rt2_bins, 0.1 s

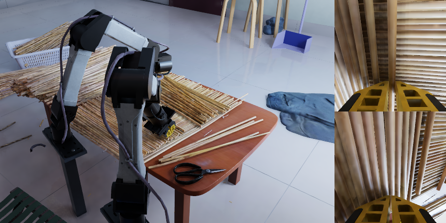R 303 7 28, 51 3 -86, 86 9 51, 0. L 340 210 22, -12 -2 -99, 99 11 -13, 6. Camera -242 -688 671, 52 67 -53, 79 -61 0

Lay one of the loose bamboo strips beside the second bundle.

0 128 128 128 128 128 128 255 128 129 128 128 129 130 251
